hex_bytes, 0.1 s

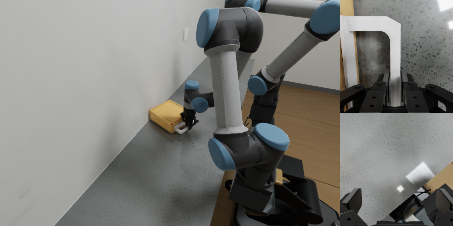R 351 376 1221, 1 100 -2, 93 0 37, 85. L 116 755 899, 0 100 0, 70 1 -71, 11. Camera 798, 0 59 81, 100 0 0

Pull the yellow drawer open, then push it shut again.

800800800800800800000800800800800800800FF5
